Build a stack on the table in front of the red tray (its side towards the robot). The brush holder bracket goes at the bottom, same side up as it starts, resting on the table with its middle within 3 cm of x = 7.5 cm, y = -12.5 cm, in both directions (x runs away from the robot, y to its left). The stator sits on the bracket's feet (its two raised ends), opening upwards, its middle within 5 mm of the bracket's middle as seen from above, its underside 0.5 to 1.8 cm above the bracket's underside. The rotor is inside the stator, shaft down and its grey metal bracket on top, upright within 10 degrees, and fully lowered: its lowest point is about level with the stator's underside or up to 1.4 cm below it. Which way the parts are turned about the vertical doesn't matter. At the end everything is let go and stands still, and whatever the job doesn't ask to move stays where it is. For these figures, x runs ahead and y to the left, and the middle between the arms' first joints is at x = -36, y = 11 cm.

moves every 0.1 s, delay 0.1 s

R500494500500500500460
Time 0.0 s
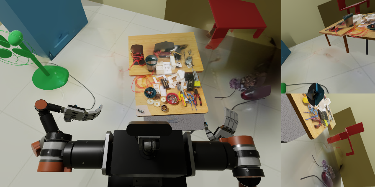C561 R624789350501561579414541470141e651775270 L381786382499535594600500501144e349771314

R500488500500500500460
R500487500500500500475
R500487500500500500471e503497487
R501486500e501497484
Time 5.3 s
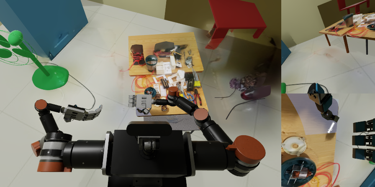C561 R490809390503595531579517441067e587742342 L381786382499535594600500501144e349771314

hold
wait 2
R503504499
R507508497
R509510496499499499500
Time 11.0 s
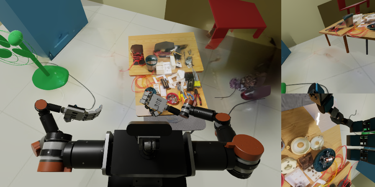C561 R509799387487593535548537421047e625755338 L381786382499535594600500501144e349771314

R538505505497514501500e529513481
R541507504497513499500e528512479
R543509502497513498500e528510478
R544509501497513497500e527508479
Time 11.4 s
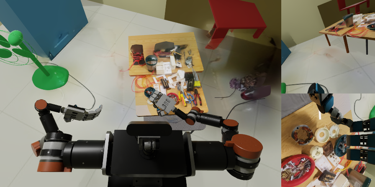C561 R526801389495594534530534411047e637761330 L381786382499535594600500501144e349771314

R544511499496512495500e526506478
R543511497496511495500e524505478
R541511495495509495500e523503479
R539511494495508494500e521501480
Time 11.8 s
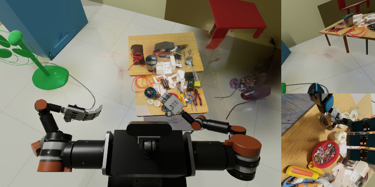C561 R543806389506595530518528406047e647763321 L381786382499535594600500501144e349771314

R537510493496507494500e518500482
R533509492497506494500e516499483
R529508492497505495500e514499485
R524507492497504496500e512499487
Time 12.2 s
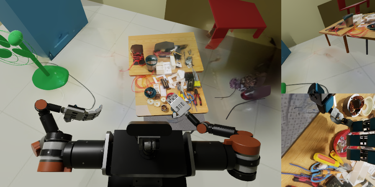C561 R561811385520596522509520402047e655763313 L381786382499535594600500501144e349771314

R519505494498503496500e509499490
R513503495498502497500e506499493
R508501497e504499496
R504500499e502499498
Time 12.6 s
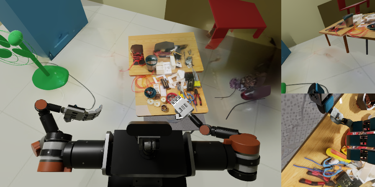C561 R567813382525595517506516402047e658763309 L381786382499535594600500501144e349771314

R502499501
hold
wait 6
R500506500
R500512500
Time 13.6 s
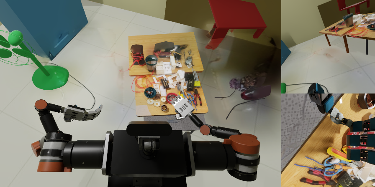C561 R568813382525595517506516402047e659763309 L381786382499535594600500501144e349771314

R500512500
R500510500
R500509500
R500508500
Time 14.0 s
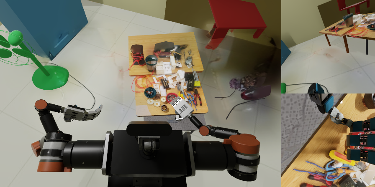C561 R568818382525595517506516402047e658763309 L381786382499535594600500501144e349771314

R500507500
R500504500
hold
R500500500500500500519
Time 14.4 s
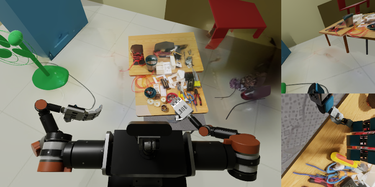C561 R568820382525595517506516402047e657764309 L381786382499535594600500501144e349771314

R500500500500500500519
R500500500500500500508
hold
hold
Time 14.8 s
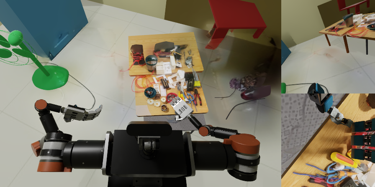C561 R568820382525595517506516402062e657764309 L381786382499535594600500501144e349771314

hold
R500494499
R500488498
R500491498
R500491499
R500488500
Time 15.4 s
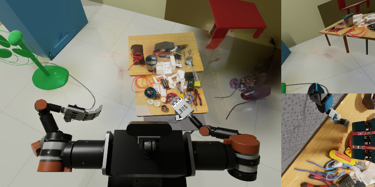C561 R568816382526595518506517402062e658763308 L381786382499535594600500501144e349771314

R500486500
R500486500
R500486500
R500486500
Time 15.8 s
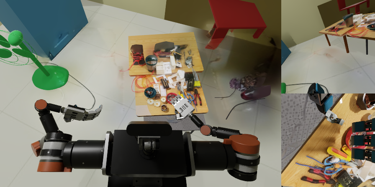C561 R568811382526595517506516402062e659762308 L381786382499535594600500501144e349771314

R500490500
R500496500
hold
hold
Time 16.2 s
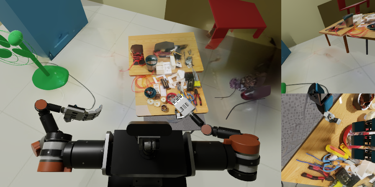C561 R568807382525595517506516402062e659762309 L381786382499535594600500501144e349771314

hold
R495502503501499498500e494502504
R481506508506496492500e481507515
R464508513511493486500e465510527
R453504516514491482500e454509533
R449498516516490481500e451505532
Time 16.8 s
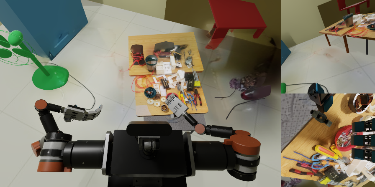C561 R558810387540586531517526405063e650764316 L381786382499535594600500501144e349771314

R454493512515491485500e457501525
R470493507510494491500e473499515
R488497502504497497500e490499505
R498499500
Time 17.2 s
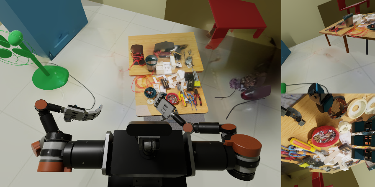C561 R543808392551570550533538414063e635765326 L381786382499535594600500501144e349771314

hold
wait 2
R500506500499497502495
R500512500497493505494
R503513501497493505500
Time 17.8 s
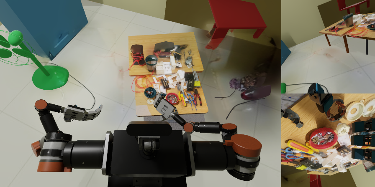C561 R542810391546572551536538415060e636764326 L381786382499535594600500501144e349771314

R503509502499495503500
R502509502499495502500
R502512501498493504500
R502509502500496502500
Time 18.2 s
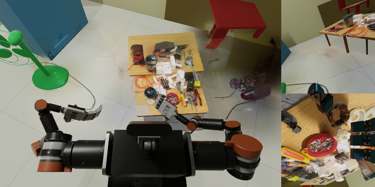C561 R542815391535578552541537417058e640760329 L381786382499535594600500501144e349771314

R502506503
R500504500500500500495
R500501500500500500495
hold
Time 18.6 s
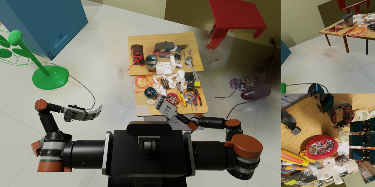C561 R543817392534577553543538418053e640759330 L381786382499535594600500501144e349771314

hold
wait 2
R499501501500500500493
R499502502500500500493
R499501501500500500494
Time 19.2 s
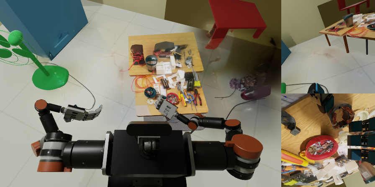C561 R543817392534577553543538418048e640759330 L381786382499535594600500501144e349771314

R500500501500500500493
R500500500
hold
hold
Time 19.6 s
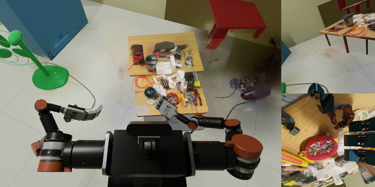C561 R543818392534577553543538418039e640759330 L381786382499535594600500501144e349771314

hold
R500494500
R500488500
R500492501
R500492501
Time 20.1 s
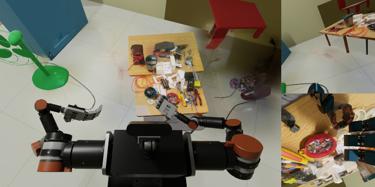C561 R542815392534577553543538418039e641758330 L381786382499535594600500501144e349771314

R500488500
R500486500
R500486500
R500486500
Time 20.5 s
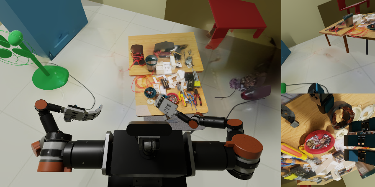C561 R542810392534577553543538418039e642758330 L381786382499535594600500501144e349771314

R500490500
R500496500
hold
hold
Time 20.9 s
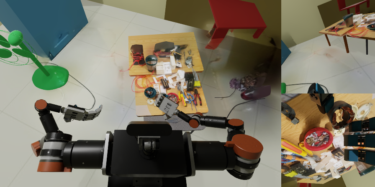C561 R542807392534577553543538418039e644757330 L381786382499535594600500501144e349771314

hold
R501499500e502499500
R504498500501499501500e505498499
R508498500501498502500e510496498
R513497499502497502500e515494497
R516496498502497502500e518492495
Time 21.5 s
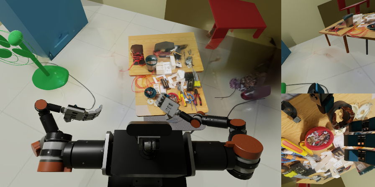C561 R545806392531578555544540419039e647756329 L381786382499535594600500501144e349771314

R519497497502496501500e520491494
R521499495502495500500e522490493
R524500494501495500500e522489491
R525502492500495500500e522489490
